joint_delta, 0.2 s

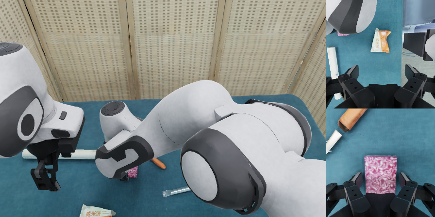R joints 24 43 16 -102 -18 143 92, 504 161 13, 0 0 -100, -100 -6 0, 68. L joints 1 -40 1 -154 0 112 45, 323 259 306, -4 -1 -100, -100 -3 4, 85. Camera 17 1 835, 70 3 -71, 3 -100 -1

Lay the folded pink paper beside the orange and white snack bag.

R502504498502499502502499
